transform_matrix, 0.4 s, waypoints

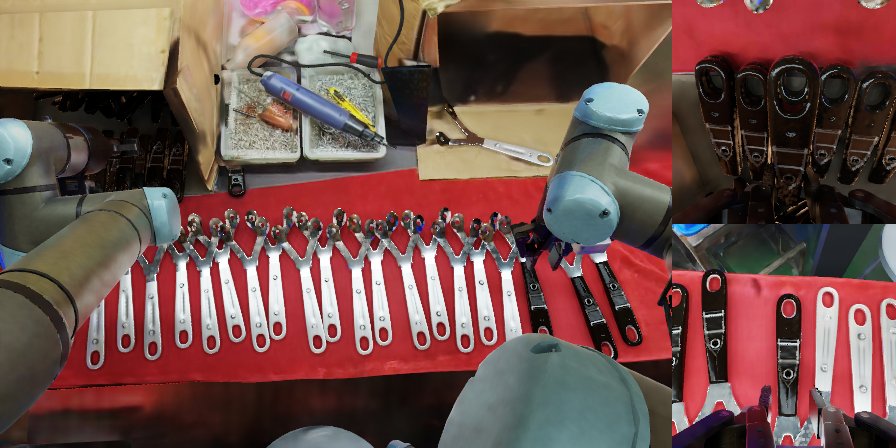R 408 -321 69, -31 -3 -95, -11 99 0, 34. L 601 386 74, 50 -10 -86, -2 99 -12, 27. Camera 147 8 892, 36 1 -93, 2 -100 0
right matrix: -0.945 -0.107 -0.308 0.408 -0.102 0.994 -0.033 -0.321 0.310 0.000 -0.951 0.069; gripper: 0.034
left matrix: -0.867 -0.018 0.498 0.601 -0.076 0.992 -0.097 0.386 -0.492 -0.123 -0.862 0.074; gripper: 0.027

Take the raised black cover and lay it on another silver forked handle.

right matrix: -0.945 -0.108 -0.308 0.409 -0.102 0.994 -0.034 -0.321 0.310 -0.001 -0.951 0.069
left matrix: -0.866 -0.018 0.499 0.601 -0.076 0.992 -0.098 0.386 -0.494 -0.123 -0.861 0.076; gripper: 0.000
